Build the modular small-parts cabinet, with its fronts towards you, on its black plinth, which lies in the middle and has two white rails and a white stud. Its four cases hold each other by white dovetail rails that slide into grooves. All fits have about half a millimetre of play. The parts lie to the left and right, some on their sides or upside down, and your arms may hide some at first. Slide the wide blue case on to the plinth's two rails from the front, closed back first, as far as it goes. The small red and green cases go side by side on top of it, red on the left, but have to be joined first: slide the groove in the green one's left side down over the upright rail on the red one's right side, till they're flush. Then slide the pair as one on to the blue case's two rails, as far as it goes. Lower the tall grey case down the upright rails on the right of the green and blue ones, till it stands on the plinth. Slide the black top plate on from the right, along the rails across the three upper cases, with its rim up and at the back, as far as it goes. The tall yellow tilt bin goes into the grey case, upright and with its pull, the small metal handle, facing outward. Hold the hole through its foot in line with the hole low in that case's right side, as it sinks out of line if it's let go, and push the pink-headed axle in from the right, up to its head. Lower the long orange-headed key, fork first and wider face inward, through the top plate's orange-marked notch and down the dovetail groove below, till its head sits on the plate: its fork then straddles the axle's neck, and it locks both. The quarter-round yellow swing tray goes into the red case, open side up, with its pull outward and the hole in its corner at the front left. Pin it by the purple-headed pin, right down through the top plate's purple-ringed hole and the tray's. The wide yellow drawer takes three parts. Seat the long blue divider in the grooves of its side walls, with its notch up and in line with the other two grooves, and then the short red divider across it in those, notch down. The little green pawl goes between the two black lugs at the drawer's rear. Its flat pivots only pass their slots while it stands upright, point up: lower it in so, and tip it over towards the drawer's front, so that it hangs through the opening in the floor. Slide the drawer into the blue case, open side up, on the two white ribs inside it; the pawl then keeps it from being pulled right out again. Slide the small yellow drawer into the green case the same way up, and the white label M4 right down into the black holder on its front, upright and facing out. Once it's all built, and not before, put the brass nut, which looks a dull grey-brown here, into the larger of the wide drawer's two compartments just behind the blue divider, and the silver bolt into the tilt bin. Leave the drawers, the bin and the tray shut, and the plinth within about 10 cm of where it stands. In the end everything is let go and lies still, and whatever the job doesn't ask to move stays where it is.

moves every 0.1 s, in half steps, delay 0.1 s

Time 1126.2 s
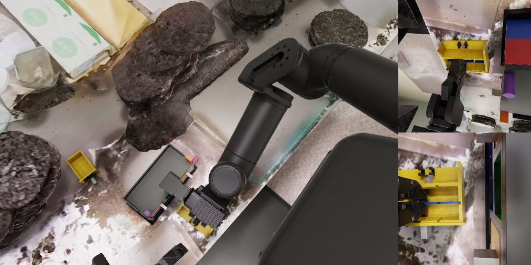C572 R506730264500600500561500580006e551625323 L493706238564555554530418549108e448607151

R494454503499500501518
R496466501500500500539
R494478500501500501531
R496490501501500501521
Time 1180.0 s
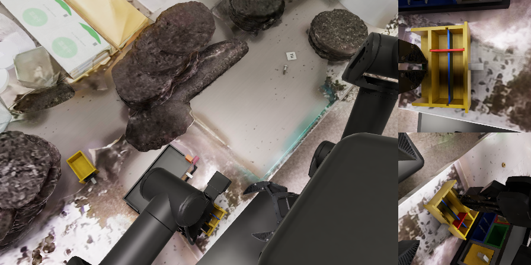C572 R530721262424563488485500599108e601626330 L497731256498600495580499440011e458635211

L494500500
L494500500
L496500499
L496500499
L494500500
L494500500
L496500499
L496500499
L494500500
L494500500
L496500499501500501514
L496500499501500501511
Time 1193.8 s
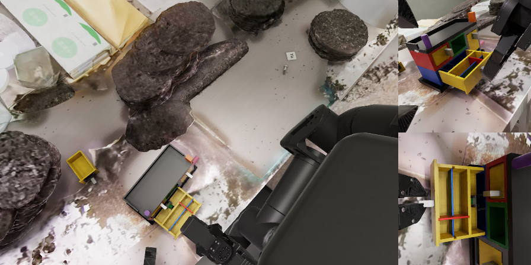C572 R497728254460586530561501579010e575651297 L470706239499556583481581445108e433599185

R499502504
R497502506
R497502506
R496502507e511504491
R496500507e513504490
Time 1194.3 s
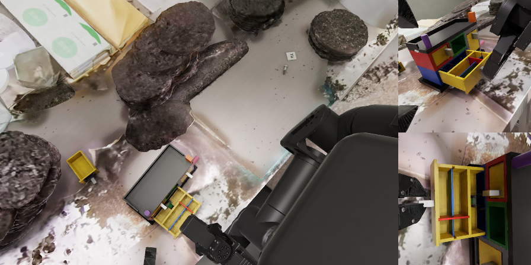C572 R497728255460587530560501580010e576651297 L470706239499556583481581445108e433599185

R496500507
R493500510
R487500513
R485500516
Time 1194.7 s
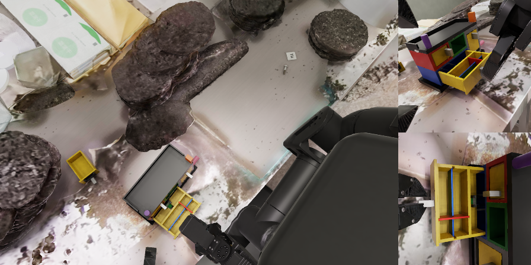C572 R497728255460587529561501580010e577651296 L470706239499556583481581445108e433599185

R483500517e504502496
R488498516e506502494
R490498513
R495498511
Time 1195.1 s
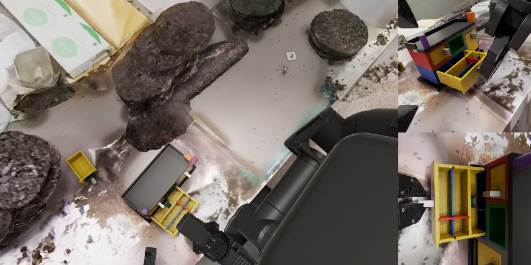C572 R495728255460587529560501580010e577652295 L470706239499556583481581445108e433599185

R495498511
R495498511
R495498511
R495498511
R494498509
R494498509
R494498509
R494498509
R494498509
R494498509
R497498506501502499491
R500498503501504499491
R501498499
R504500493500504500491
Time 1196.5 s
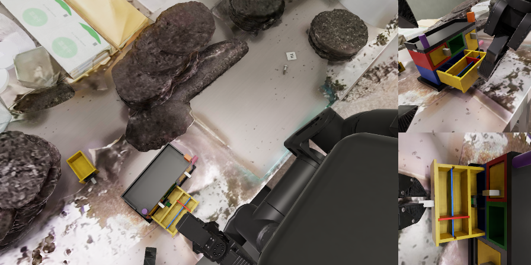C572 R495728256461587530562500579010e577652295 L470706239499556583481581445108e433599185

R504500493
R503500494e508504489
R501500496e507504490
R501500496
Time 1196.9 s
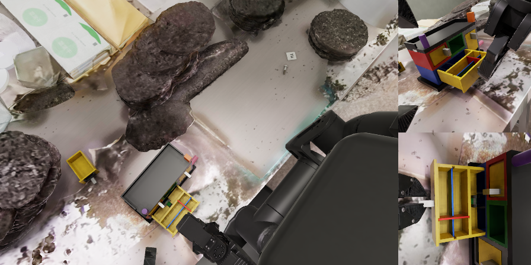C572 R496728256461587531563500578010e578652293 L470706239499556583481581445108e433599185

R501500496
R501500496
R501500496
R501500496
R501500496
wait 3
R500502500
R499502499
R497502500
R497502503
R497502506
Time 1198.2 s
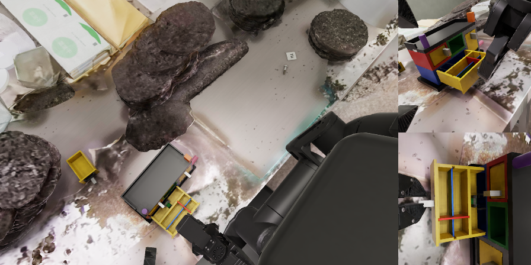C572 R495728255461587530563501578010e579653292 L470706239499556583481581445108e433599185

R496500507e510504490
R494500509e511504489
R497502506
R496500507
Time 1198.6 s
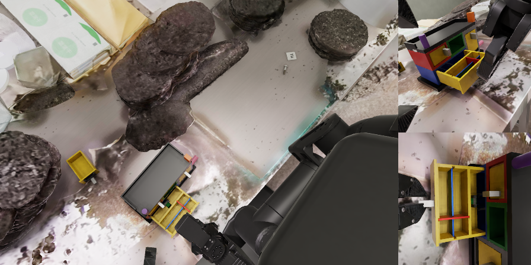C572 R495728255462587530562500578010e580653291 L470706239499556583481581445108e433599185

R496500507
R496500507
R496500507
R496500507
R496500507
R496500507
R497500506
R497500506
R497500506
R497500506
R497500506
R497500506
R497500506
R497500506
R497500506
R500500503
R503500503
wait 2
R501498504e513504490
R501498504e514504488
hold
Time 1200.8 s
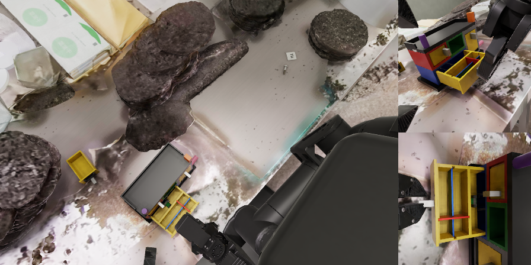C572 R495728256461587531563500578010e581653291 L470706239499556583481581445108e433599185

R499500501
hold
R499500499
R497500500
Re505502489
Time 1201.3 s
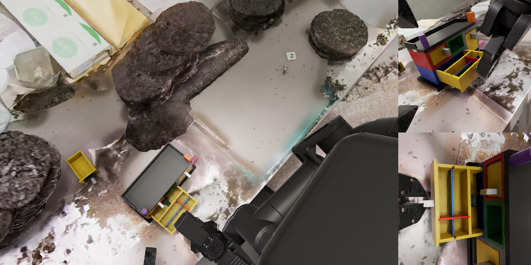C572 R494728256461587531563501578010e582653290 L470706239499556583481581445108e433599185

R497500500e508504486
hold
hold
R503500497
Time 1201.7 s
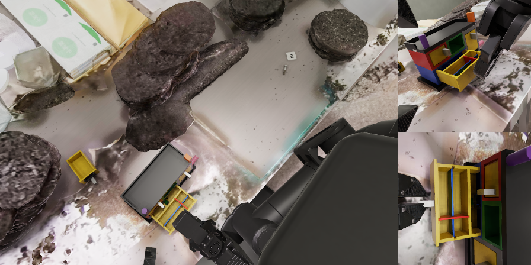C572 R493728257461587531563501578010e582654289 L470706239499556583481581445108e433599185

R503500497
R503500497
R501500496
R501500496
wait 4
R500500500500502500507
R497500500
R494502503
R493502504
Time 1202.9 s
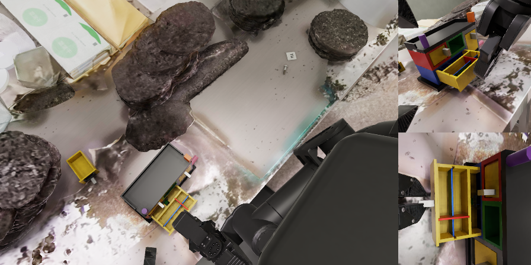C572 R493728257462587531563500577010e582654288 L470706239499556583481581445108e433599185

R489500509
R483500514
R480500517e497500497
R482500516e499500496
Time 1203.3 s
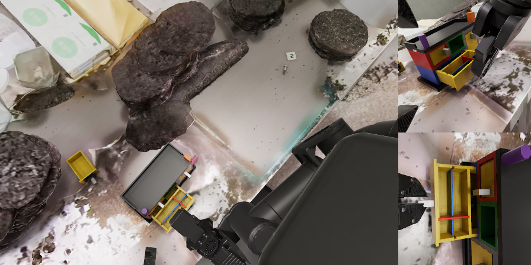C572 R491728259462587531563500577010e581654288 L470706239499556583481581445108e433599185

R490500507
R492502506
R489502509
R489500511
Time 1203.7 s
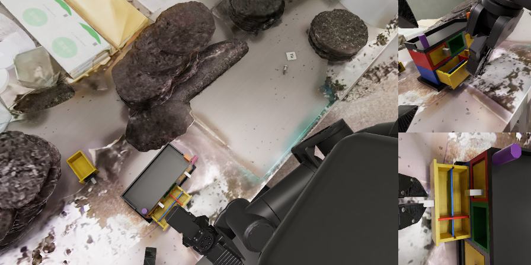C572 R489728260462587531564500577010e580654288 L470706239499556583481581445108e433599185

R489500511
R486500512
R487500510
R492500506
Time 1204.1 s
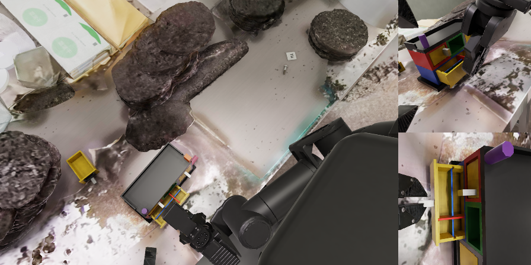C572 R487728262462587531564500577010e579653289 L470706239499556583481581445108e433599185

hold
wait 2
R489500509500500500508
R482500516
R478500520
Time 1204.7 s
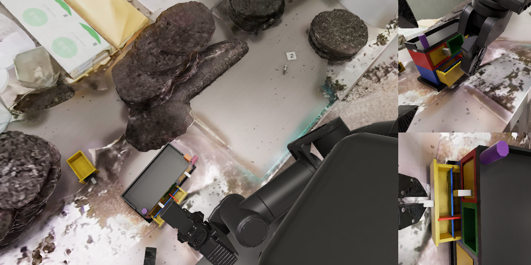C572 R485728263462587531564500577010e578653289 L470706239499556583481581445108e433599185

R479500519
R485500513
R487500510
R487500510
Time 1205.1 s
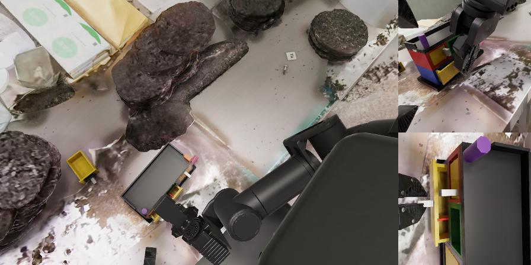C572 R482728266462587531564500577010e575653290 L470706239499556583481581445108e433599185

R486500512
R489500509
R492500509
R489500509
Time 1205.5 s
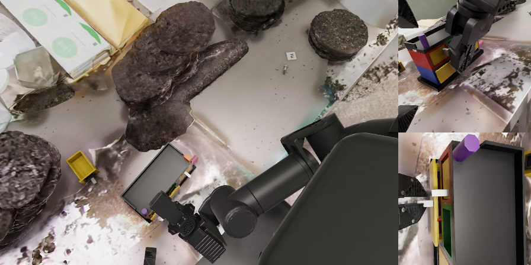C572 R480728268462587531564500577010e574652291 L470706239499556583481581445108e433599185

R489500509
R494500506
hold
hold
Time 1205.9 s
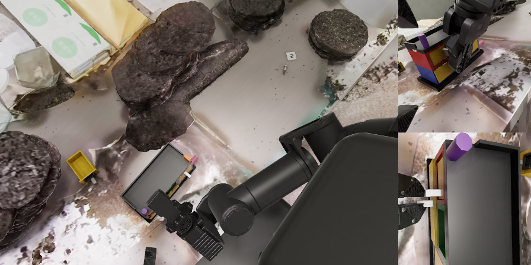C572 R479728269462587531564500577010e573652291 L470706239499556583481581445108e433599185

hold
R499500501500500500514
R499500501500500500508
R500500500500498500505
hold
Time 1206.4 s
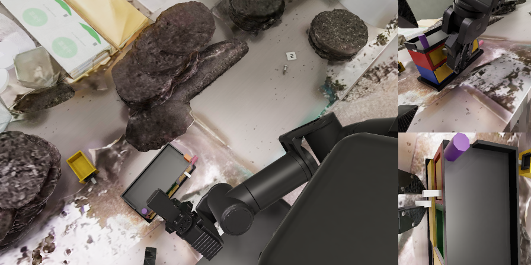C572 R478728269462587531563501577018e573652291 L470706239499556583481581445108e433599185

hold
hold
R506494497
R508486494
R517470488
